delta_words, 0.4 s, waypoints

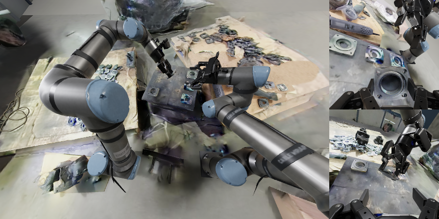R 121 428 387, -75 47 47, 32 -36 88, 87. L 30 479 443, 60 57 -55, -27 -50 -82, 68. Camera 567, -3 93 38, 100 3 0

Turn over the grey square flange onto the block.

R right 29 down 18 near 7 tipnear 14 cw 2 tipright 2 L right 8 down 29 tipaway 17 cw 4 tipleft 15 close 15
